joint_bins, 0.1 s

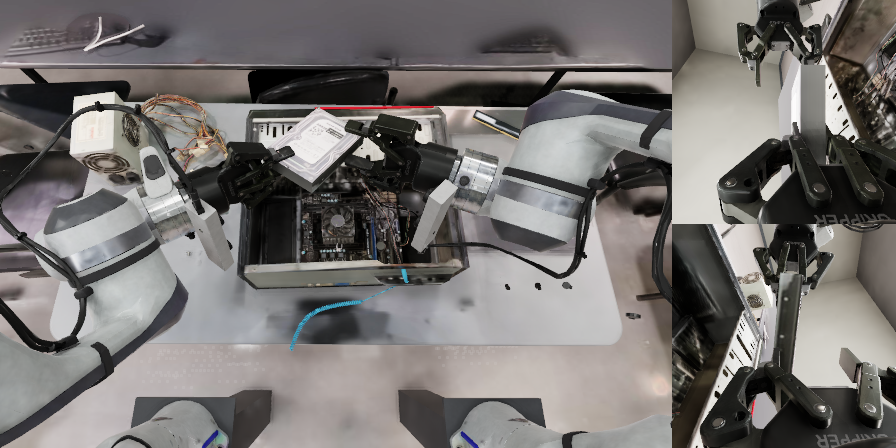R joints 35 -7 -21 -149 116 119 -48, 478 -6 304, 38 92 -12, 21 4 98, 71. L joints 5 -17 -11 -160 -117 118 44, 460 96 282, 53 -83 -17, -25 4 -97, 26. Camera 169 20 797, 33 -1 -94, 1 -100 1

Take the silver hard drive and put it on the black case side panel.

128 129 128 129 129 128 128 202 128 129 128 128 128 127 128 0
